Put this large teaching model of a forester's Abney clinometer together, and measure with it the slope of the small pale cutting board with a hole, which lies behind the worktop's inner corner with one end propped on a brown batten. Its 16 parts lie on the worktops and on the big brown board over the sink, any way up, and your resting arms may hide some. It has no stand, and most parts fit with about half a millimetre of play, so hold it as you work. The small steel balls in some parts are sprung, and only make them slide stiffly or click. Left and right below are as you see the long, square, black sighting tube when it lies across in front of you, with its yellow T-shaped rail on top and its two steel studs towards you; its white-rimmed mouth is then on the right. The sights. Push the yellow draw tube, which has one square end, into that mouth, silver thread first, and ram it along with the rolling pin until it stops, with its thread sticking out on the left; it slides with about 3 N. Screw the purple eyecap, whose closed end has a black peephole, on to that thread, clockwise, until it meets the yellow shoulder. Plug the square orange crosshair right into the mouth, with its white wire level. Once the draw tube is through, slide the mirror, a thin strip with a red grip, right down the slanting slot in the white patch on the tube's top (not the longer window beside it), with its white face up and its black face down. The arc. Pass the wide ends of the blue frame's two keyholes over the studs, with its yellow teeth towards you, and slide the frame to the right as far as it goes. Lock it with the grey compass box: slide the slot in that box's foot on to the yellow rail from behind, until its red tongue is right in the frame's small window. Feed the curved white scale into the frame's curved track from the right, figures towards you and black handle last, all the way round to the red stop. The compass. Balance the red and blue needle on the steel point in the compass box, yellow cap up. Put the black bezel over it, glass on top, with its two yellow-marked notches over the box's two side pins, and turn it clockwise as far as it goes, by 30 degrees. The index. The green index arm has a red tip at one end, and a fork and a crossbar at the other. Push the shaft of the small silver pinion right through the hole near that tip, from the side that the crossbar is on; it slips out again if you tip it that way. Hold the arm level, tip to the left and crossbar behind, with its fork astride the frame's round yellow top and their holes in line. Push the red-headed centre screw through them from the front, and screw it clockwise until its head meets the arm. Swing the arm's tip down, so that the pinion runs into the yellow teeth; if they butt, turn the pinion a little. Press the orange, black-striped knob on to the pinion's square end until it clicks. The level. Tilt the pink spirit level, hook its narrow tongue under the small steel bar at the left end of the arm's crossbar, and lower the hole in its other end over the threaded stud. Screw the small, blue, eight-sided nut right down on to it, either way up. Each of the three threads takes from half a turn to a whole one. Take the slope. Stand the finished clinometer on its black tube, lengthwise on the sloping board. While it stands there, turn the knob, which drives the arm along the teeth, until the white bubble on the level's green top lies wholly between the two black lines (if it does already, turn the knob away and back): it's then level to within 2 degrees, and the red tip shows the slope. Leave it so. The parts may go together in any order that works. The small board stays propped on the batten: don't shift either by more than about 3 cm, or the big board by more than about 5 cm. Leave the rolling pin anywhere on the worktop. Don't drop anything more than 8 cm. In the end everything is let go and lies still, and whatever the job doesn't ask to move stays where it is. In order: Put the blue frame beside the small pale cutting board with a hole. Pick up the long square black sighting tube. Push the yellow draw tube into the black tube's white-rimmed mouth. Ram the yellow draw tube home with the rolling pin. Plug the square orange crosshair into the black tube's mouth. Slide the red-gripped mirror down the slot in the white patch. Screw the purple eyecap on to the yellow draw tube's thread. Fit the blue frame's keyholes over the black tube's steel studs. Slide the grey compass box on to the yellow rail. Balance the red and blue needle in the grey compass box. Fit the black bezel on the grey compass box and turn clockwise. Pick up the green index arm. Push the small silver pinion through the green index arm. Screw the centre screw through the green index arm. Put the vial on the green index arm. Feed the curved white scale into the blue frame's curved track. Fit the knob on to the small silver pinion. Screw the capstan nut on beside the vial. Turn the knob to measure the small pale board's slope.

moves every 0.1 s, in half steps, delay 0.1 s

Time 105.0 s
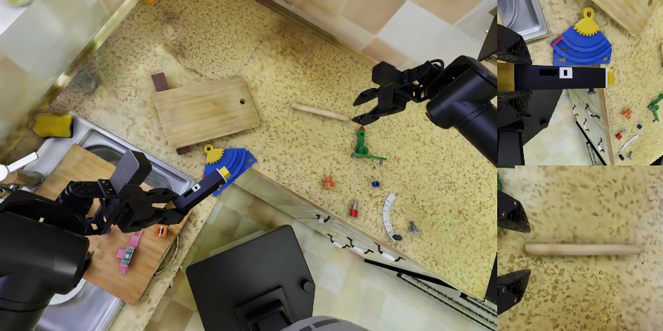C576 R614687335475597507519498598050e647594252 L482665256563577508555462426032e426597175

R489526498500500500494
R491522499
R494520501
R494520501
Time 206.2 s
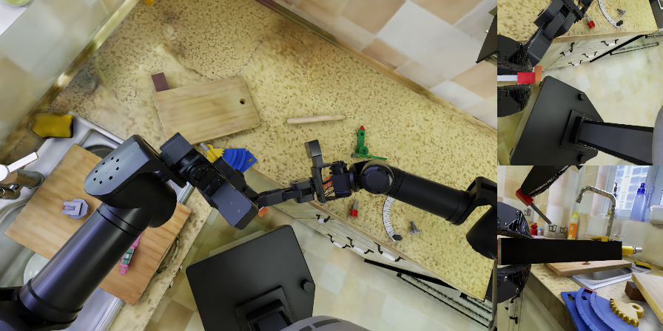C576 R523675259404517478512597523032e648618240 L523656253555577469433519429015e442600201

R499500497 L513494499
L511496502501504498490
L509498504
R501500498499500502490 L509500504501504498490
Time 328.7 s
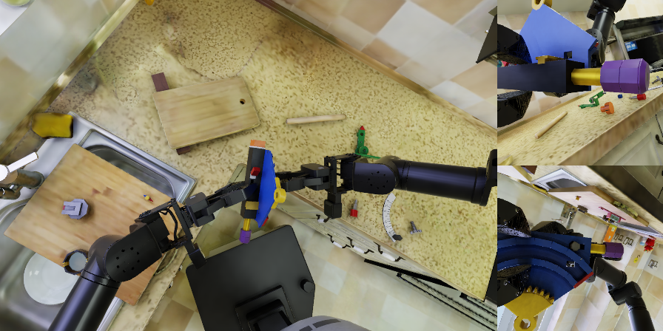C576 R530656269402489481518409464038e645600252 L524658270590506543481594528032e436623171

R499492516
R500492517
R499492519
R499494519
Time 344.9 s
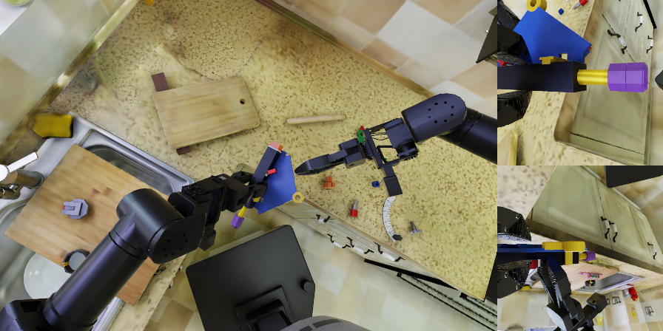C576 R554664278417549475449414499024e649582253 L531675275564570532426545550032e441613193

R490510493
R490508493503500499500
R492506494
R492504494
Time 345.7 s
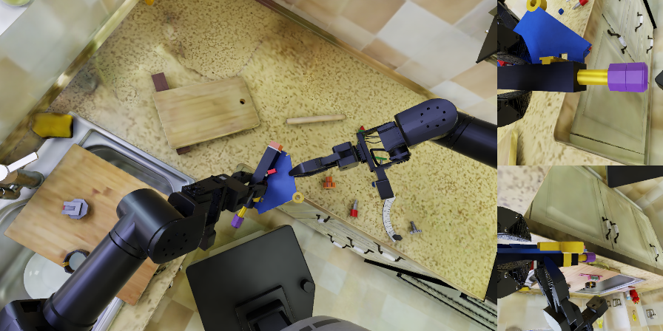C576 R551666277417550475449414498024e648582253 L531675275564570532426545550032e441613193

R493504495
R492504497
R492506497
R492506497
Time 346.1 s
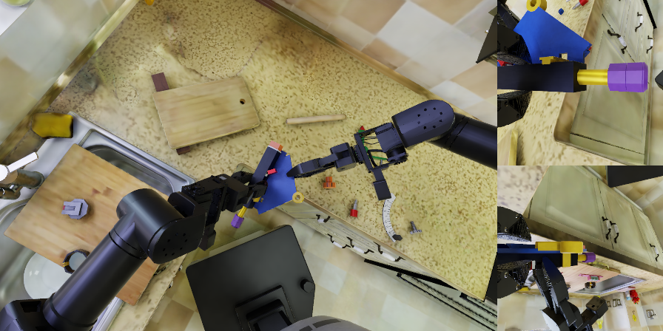C576 R550667277417550475449414498024e647583253 L531675275564570532426545550032e441613193

R495504497
R495502497
R492502497
R492504497
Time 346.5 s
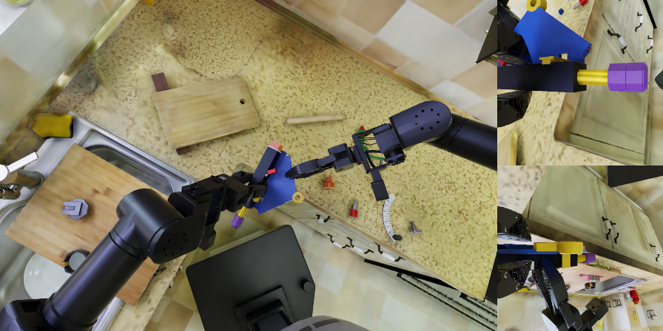C576 R549668276417550475449414498024e647583254 L531675275564570532426545550032e441613193

R495502497500500500475
R498502499500500500475
R498500499500500500483
R500500500499500502494
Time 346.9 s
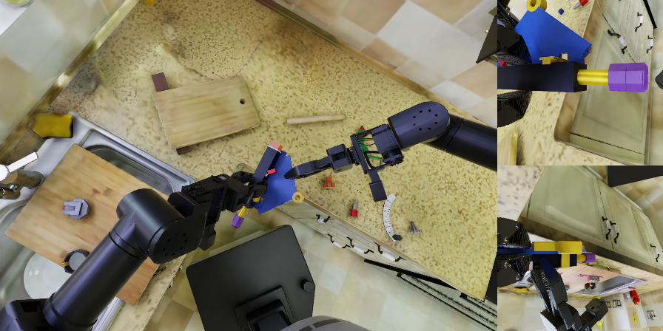C576 R548668276417550475449414498006e647583254 L531675275564570532426545550032e441613193

R500500500500500500494
R500500500500500500494
hold
hold
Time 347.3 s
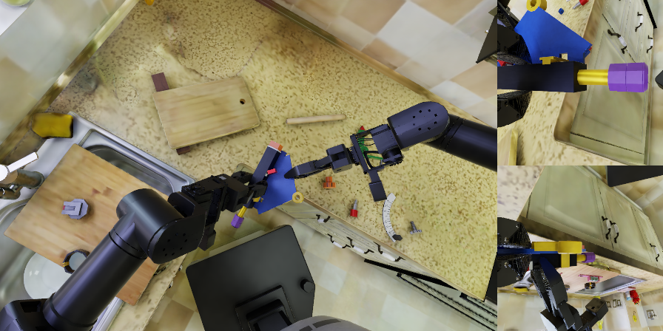C576 R548668276417550475449414498006e646583254 L531675275564570532426545550032e441613193

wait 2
L500500500500500500514
L500500500500500500514
L500500500500500500512
R494492501 L498504496499500502506
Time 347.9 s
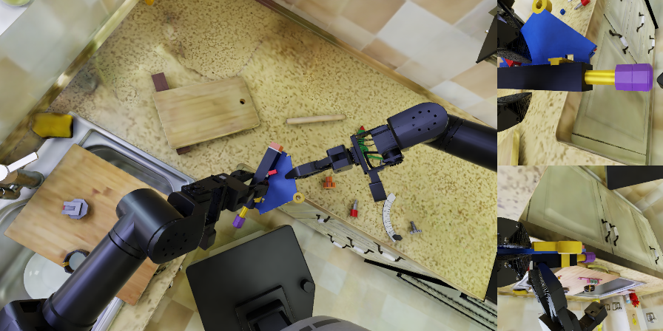C576 R549670276418551475448415497006e646583254 L531674276564570532426545550041e441613193

R493490503 L498504496
R494492501 L499504497
R496494502
R497496501
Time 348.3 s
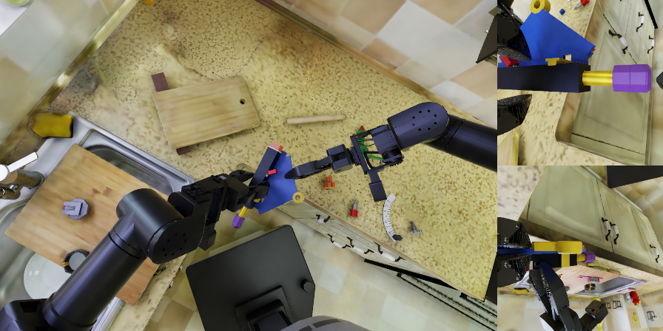C576 R548669276417550475448414498006e647583254 L531674275564570532426545550044e441613193

L490492493
L481480489
L466464486500500500508
L459454486500498500508
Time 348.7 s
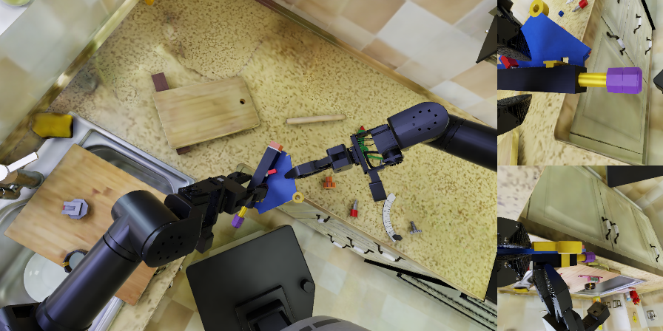C576 R548669276417550475449414498006e647583254 L529672273564570531426545550045e439612191

L462460488502498501507
L470470491
L485484494
L493492500
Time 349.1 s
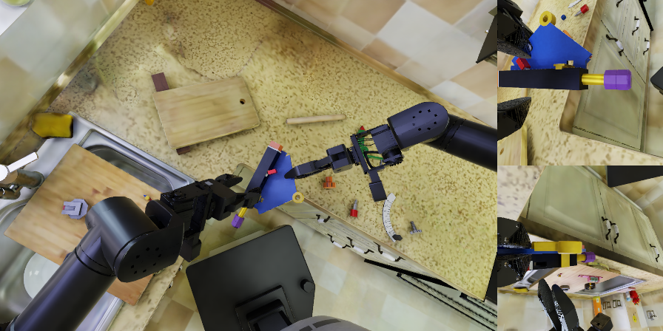C576 R548669276417550475449414498006e647583254 L523665271564570532426545550052e435608188

hold
hold
R497498501 L487502498499504504531
R494496501502498501494 L476506496499508509531
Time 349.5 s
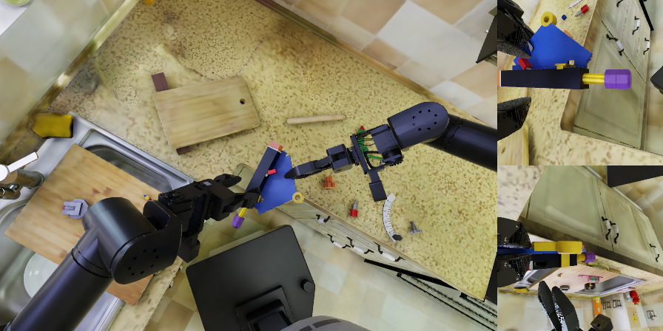C576 R548668276417550475449414498006e646583254 L522665270564571531426545550055e435607188

R492494502503496502494 L470508498499508512524
R493496500 L476506496499506512510
R494496501 L477506494499506512500
R494496501501498503494 L475508495498508513500
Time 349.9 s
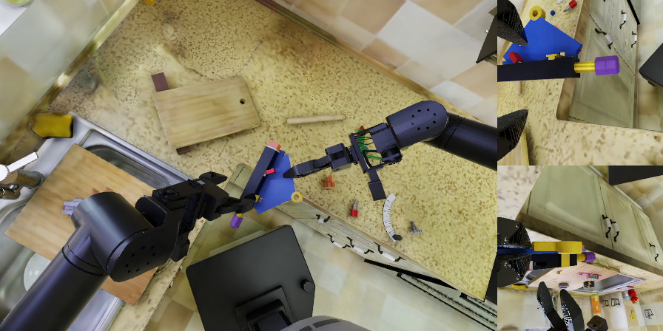C576 R547667276417549474450413496006e646583255 L517666269559576528425539554083e434605189

R493494500 L473508493498508513500
R493496500502496501494 L475508495498508513500
R494500498 L473508493498508513500
R493498500502496501494 L473508496498508513500
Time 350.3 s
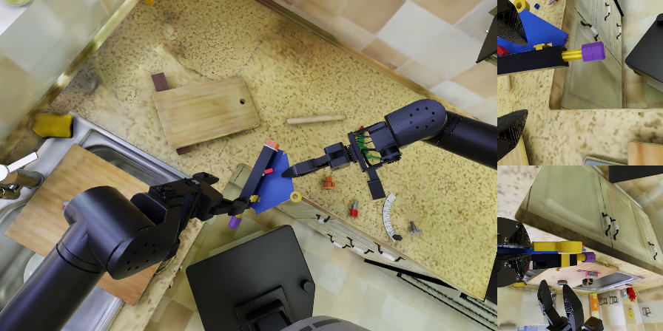C576 R545666276416548473451413495006e645583255 L511668268553581523425533557083e434602191

R492496502502498504494 L473510496498508513500
R492498502503496502494 L473510493498508513500
R493502500 L473510493498508513500
R493500500502498501494 L475508495498508513500
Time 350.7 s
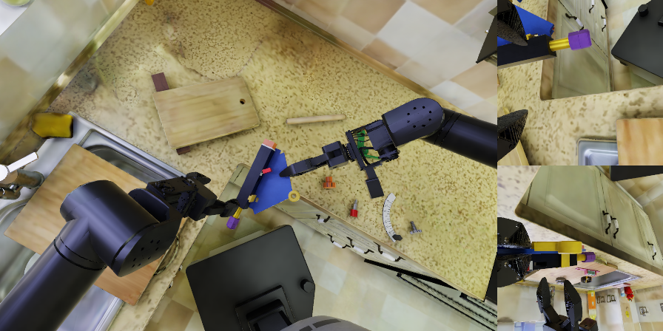C576 R543665276416547472453412492006e643583256 L505670266546587519425526561083e435598193

R493500500502498501494 L477508494498510513500
R491502499502496501494 L475510495498510513500
R491502499 L473510493497508515500
R491502499502498501494 L474510492497508515500e502470511
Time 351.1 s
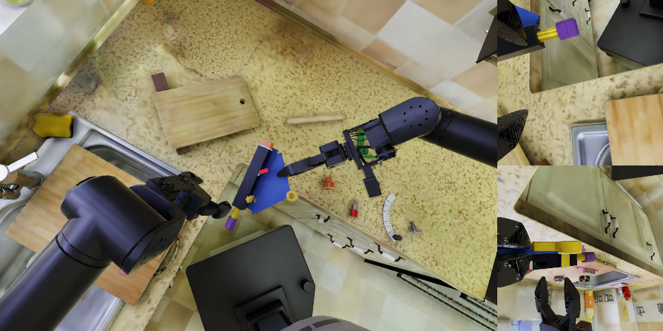C576 R542664276416546471454412490006e642583257 L500671265539591516427520565083e435596194

R494502498502498501494 L477508494498508513500e500466510
R491502499503498502494 L472510495498508513500
R491502499503496502494 L475510495498508513500
R491502499 L474510492497508515500
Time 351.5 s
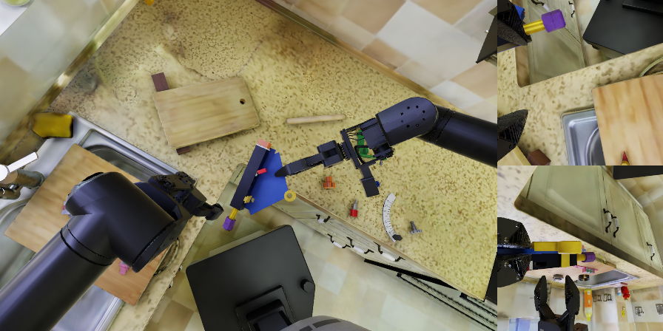C576 R540664276416546471456411488006e641583258 L494673264531594512429515569083e435591196

R491504499502498501494 L474510492497510515500
R493504500 L477510494498508513500e506468512
R491504499502498501494 L477510494498508513500e506466512
R489502498502496501494 L472510495497508515500
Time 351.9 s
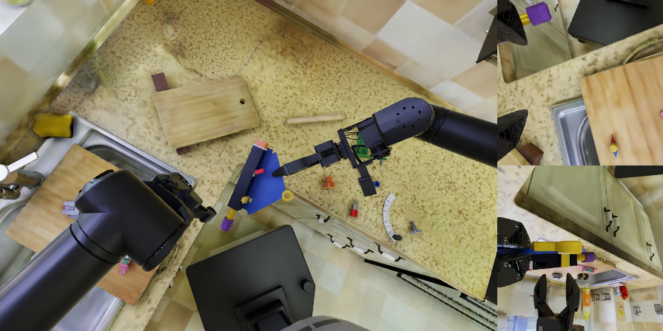C576 R538664276416545470457411487006e640583258 L489675263522597509432508573083e436587198

R490502500 L470510494497510515500
R492504502502498501494 L473510493497510515500
R493504500502498501494 L476508493496508512500
R493504500503496502494 L478508492496508512500e511470512
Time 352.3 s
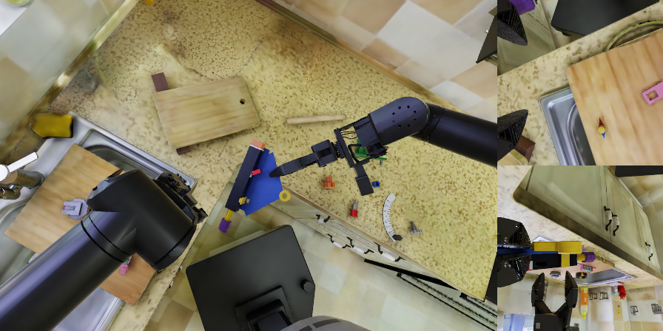C576 R536664276416545469458411485006e638583259 L483676262514599507435504576083e438583200

R490504500 L473508493497508515500e513466514
R490504500 L469508496497508518500
R490504500502498501494 L469508496496508517500
R492504502 L475508495496508512500
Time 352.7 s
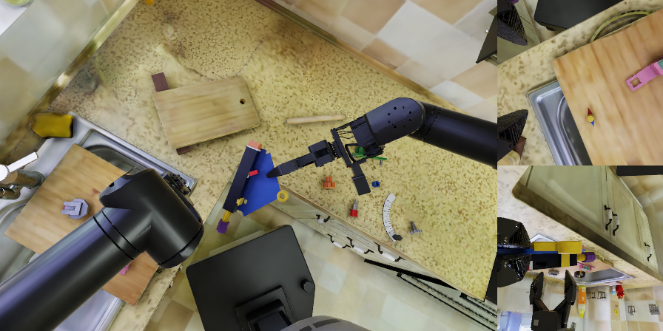C576 R534664276416544468459410483006e637584260 L478677261504600504439499579083e440578202

R493502500503498502494 L475508495496508512500
R493502500 L473508493495508514500e515472513
R491502499502496501494 L473508493497510515500e519470515
R488504499 L466506496499510516500
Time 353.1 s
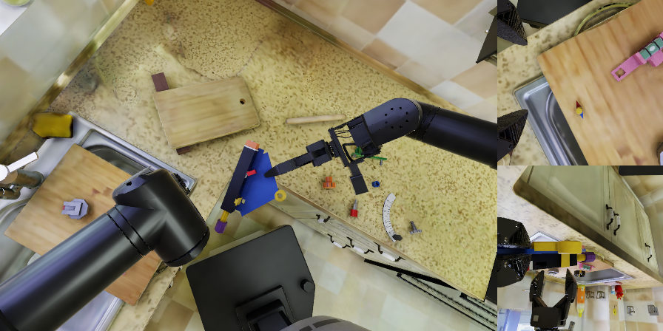C576 R533664276416543467461410481006e636584260 L473679259496600501444496583083e442576205

R491502499502498501494 L471508497498508513500
R493504500503498502494 L476508496496508512500
R491502499 L472506495495508514500
R491504499502498501494 L470506494494508515500e521478515
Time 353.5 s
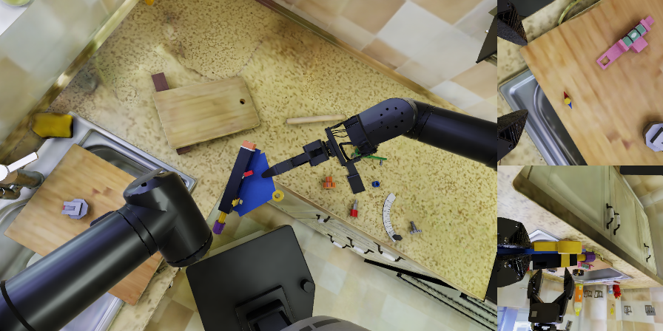C576 R531664275416543466462410479006e634584261 L467680259485599500450492586083e444572207

R490502500502498501494 L470506494494510515500e521476515
R490504500 L471506497498510513500
R490502500503498502494 L469506496498508513500
R491502499 L472506495495508514500
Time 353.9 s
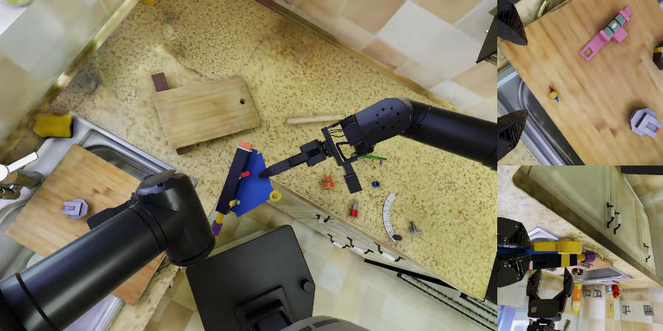C576 R529664275416543465463410478006e633584262 L461681258477597499455490589083e447570209

R491502499502498501494 L472506495495508514500
R491502499502496501494 L469506496495510514500
R490502500 L470506494495508514500e521484512
R492504502503498502494 L472504495496508512500e523484513
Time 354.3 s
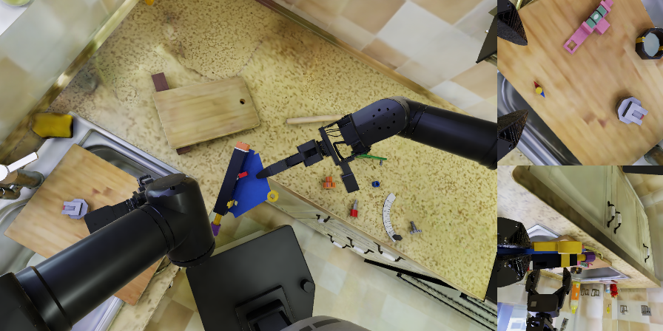C576 R527663275417542464465410476006e631585262 L456682257468595498461489592083e450569210

R491504499 L468502500497510515500
R491504499502498501494 L465504498497510515500
R489502498502496501494 L470506494495510514500
R491502499 L470504494494508513500
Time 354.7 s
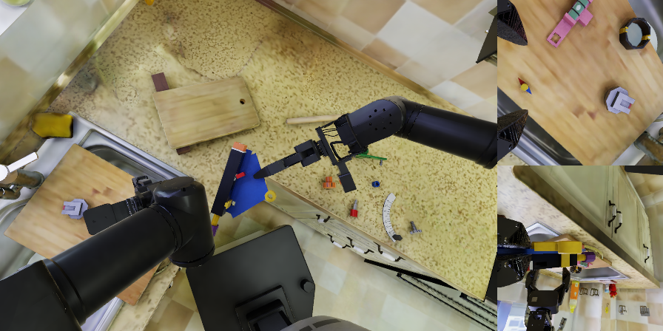C576 R525663275417541463467409474006e630585263 L449683256458591498469488594083e453567213

R493502500502498501494 L472504495494508513500
R493504500503498502494 L471504497495508514500
R490502500 L469504496495510514500
R490502500502498501494 L469504496495510514500
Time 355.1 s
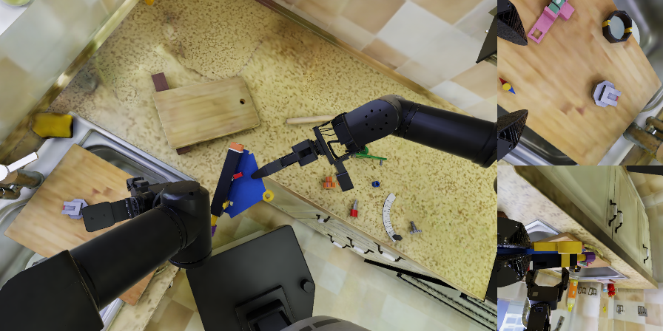C576 R524663275417541463468409472006e628585263 L444683256451587498475488596083e456567214

R489502498502498501494 L472504495496508512500
R491502499503498502494 L472504495496508512500
R491504499 L469504496495510514500
R489504498502496501494 L469504496494510513500
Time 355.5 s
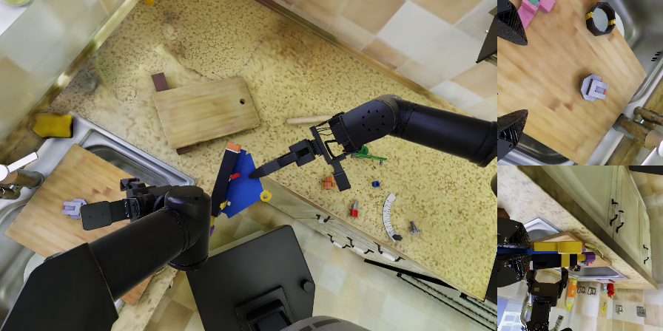C576 R522663275417541463469410471006e627585264 L438684255443582499481489598083e458567216

R488502499 L470504494494510513500
R490502500503498502494 L472504495495508514500
R493504500 L472504495495508514500
R492504497502498501494 L471504497494510513500
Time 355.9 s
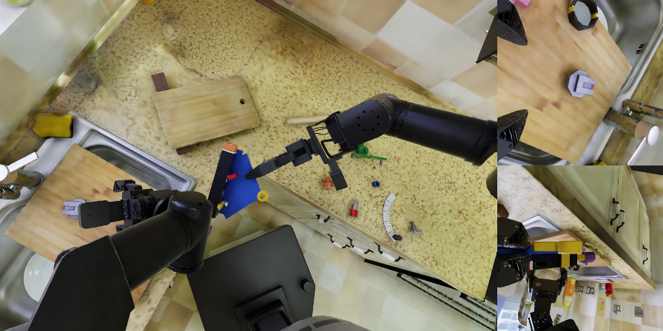C576 R520663274417540462471410469006e625586264 L432684255436577500488491599083e460569217

R491504499502498501494 L470502498494510513500
R490504500503498502494 L472502498494508513500e501520503
R492504502 L477504499495508511500e496522502
R494504501 L486506493497504508500
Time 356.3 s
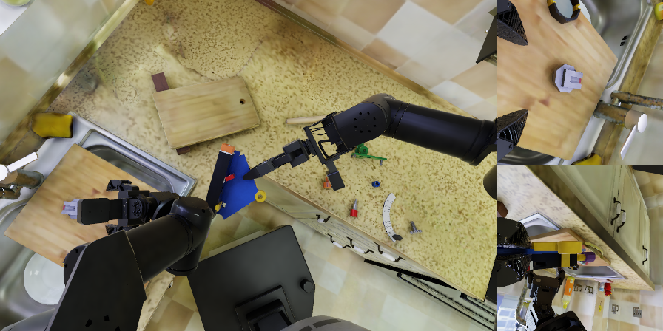C576 R518664274417540461472410467006e624586265 L427684255430571502496493600083e462571219

R494504501502498501494 L486504493497504508500
R494504501 L484502499497506508500
R494504501 L483502500495506507500
R494504501503500499494 L486502500495506507500
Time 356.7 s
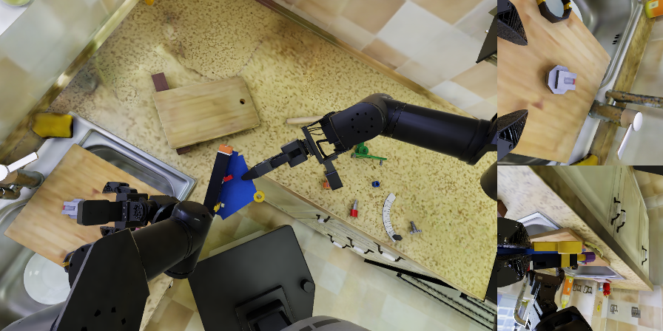C576 R517664274417540460473410467006e623586265 L424685254426567502499495600083e462573219

R494504501 L487502501497504508500
R496504499502498501494 L488502499498504506500e494516498
R494504501 L488500499498504506500e491514496
R496504502 L490504493497502505500
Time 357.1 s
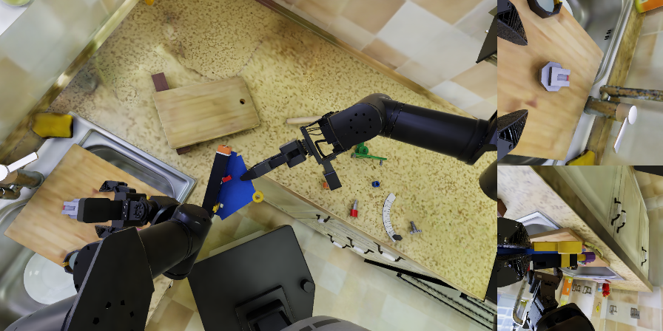C576 R517664274417540460473410466006e623586265 L421684255423564504502497600083e463574220

R497504501 L492504497
R497504501503500499494 L491502499498502503500
R497504501 L494500501
R497504501 L494502501498504503500
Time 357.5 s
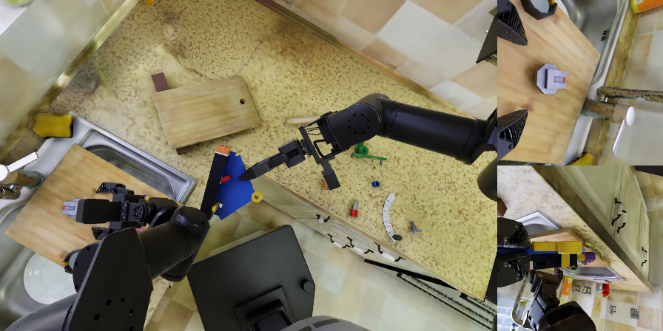C576 R516664274418540460473410465006e622587265 L419685254422562504503498600083e462576219

R498504503 L494502501498504503500e492512497
R496504502 L493502500498504503500e491512496
R497502501502498501494 L492504494498502503500
R496502499 L492502497
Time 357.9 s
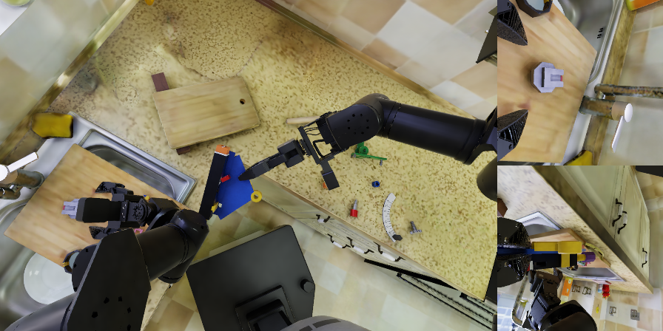C576 R516665274418540460474410464006e622587265 L418685254421561505506499600083e462577219

R496502499 L492502497497502505500
L493500500498502506500
L494502501
L494502501e492508497
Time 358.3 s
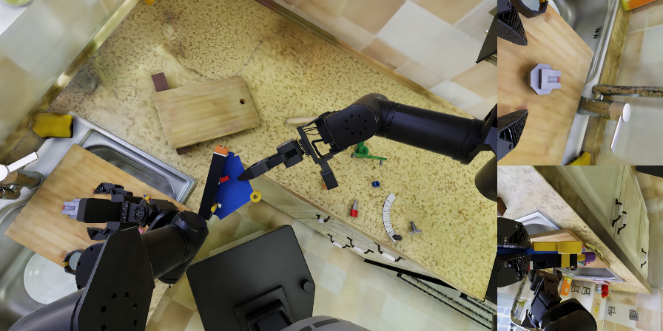C576 R515665274418540460474410464006e621587266 L417685254419558505506501600083e462578220

Le491504496
L499502497
hold
hold
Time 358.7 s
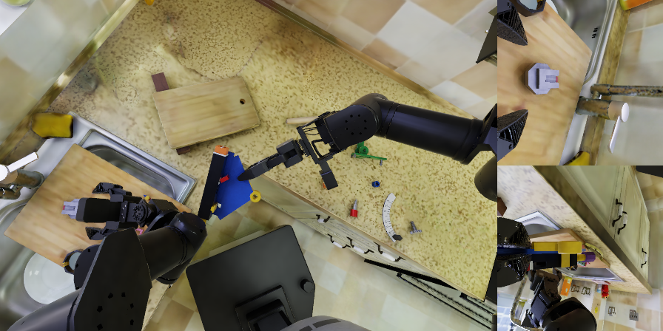C576 R515665274418540460474410464006e621587266 L416685254419558505507501600083e461579219

hold
L487512501500502500492
L473522501500504500492
L465526498499502502494
L468522497
L474518502
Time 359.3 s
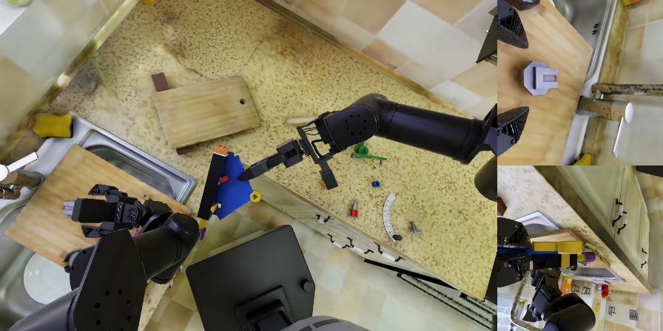C576 R515665274418540460474410464006e621587266 L411689254419558506509501600076e460582218

L478512500
L483510500e482512490
L484510501e482512490
L485512497
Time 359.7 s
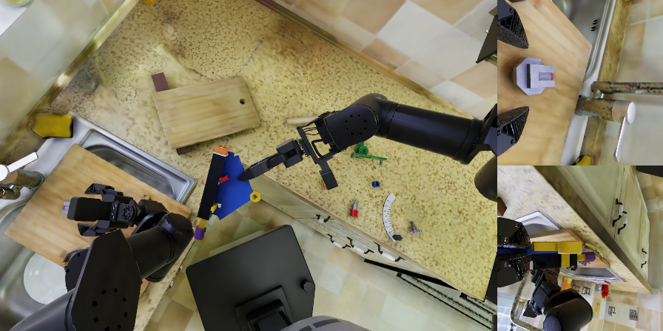C576 R515665274418540460474410464006e621587266 L408691255418557507509501600076e458584217

L488510499
L490506500
L490506500
L492504502500502500460
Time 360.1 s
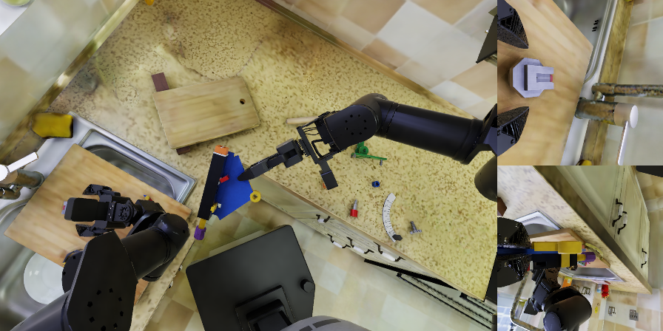C576 R515665274418540460474410464006e621587266 L407693255418558506508501600076e457586217

L494502498500502500460
L497500498500500500460
L498500499500500500460
L497500501500500500460
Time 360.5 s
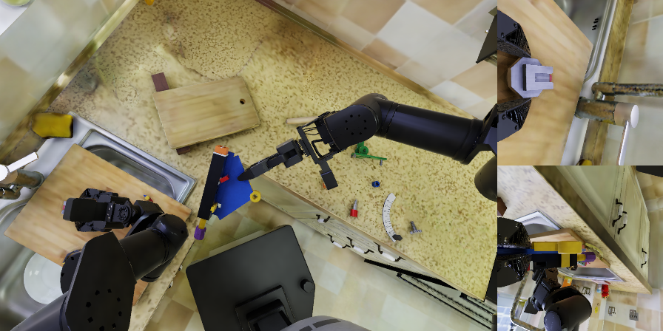C576 R515665274418540460474410464006e621587266 L406693255419558507509501600054e456586216

L497500501500500500460
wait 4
L500488500
L500476500
L500468500
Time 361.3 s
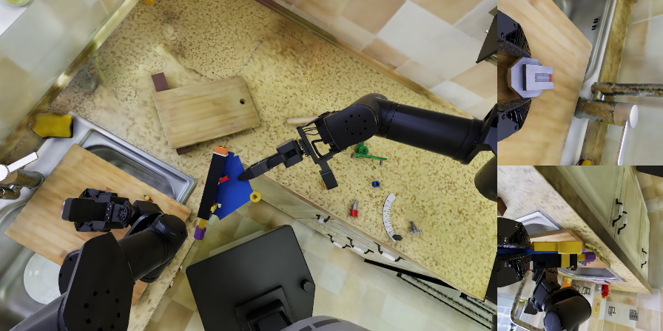C576 R515665274418540460474410464006e621587266 L406692255419558507509501600054e456585216

L498466499
L498478499
L502478501
R498500499 L504474501499500497490
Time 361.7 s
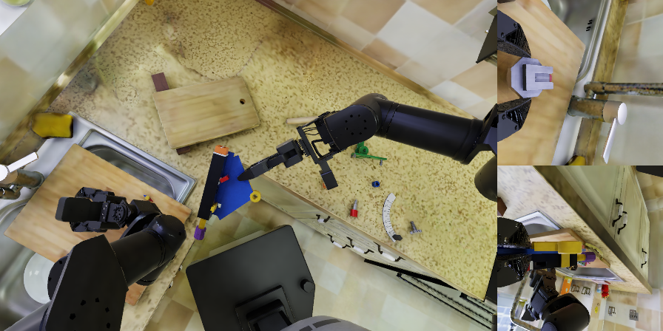C576 R515665274418540460474410464006e621587266 L406687255419558507509501600054e455580216

R498498499 L505466503
L506466502499500497490
L509470501
L506474502499500497490
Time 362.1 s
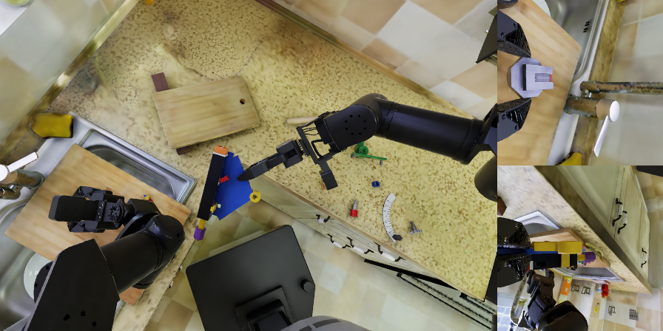C576 R515665274418540460474410464006e621587266 L407681255420560507510501600054e455574215

R500496500 L514480505500500493490
R500494500502502501494 L521486505501500488490
R500494500 L529488508502502487490
R502494501 L530488509500502486490
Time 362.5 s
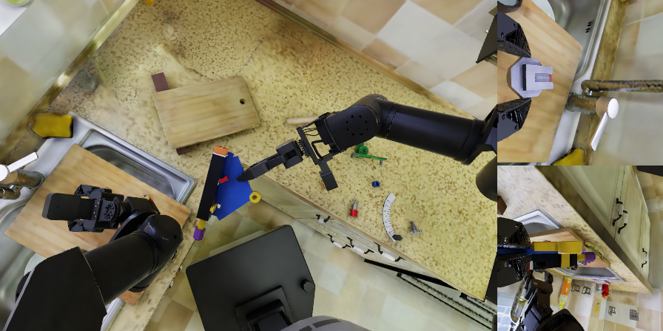C576 R515664273417540460474410464006e622587265 L411678256424565508511501599054e453567213

R502494501499502502494 L530488509500502486490
R502496501 L529490510502502487490
R500498500 L530494509502502487490
L532496507500502486490
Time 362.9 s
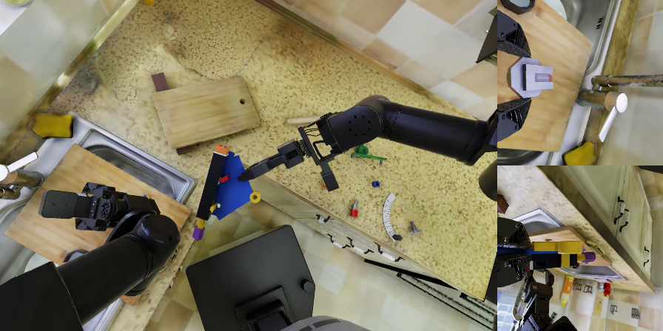C576 R515663273417539461475410464006e623587265 L416677257430571509512500599054e451563210

R500498500 L533494508500502486490
R502498501500502500494 L532494510500502486490
L526496508501502488490
L524494507501502488490
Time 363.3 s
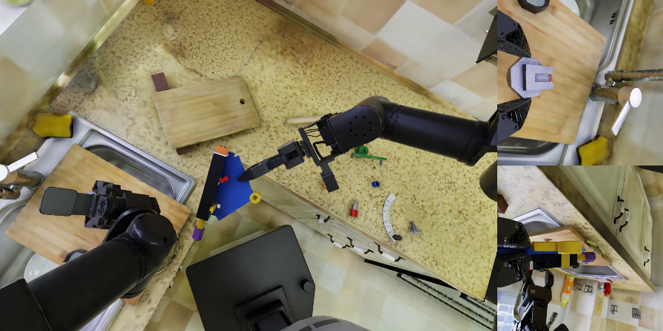C576 R515663273417539461474410465006e623587265 L422677258438578510514499599054e449560208

R500498500 L530494506500502486490
R500498500500502500494 L532492507502502487490
R501500498 L532492507502502487490
L534494507500502486490
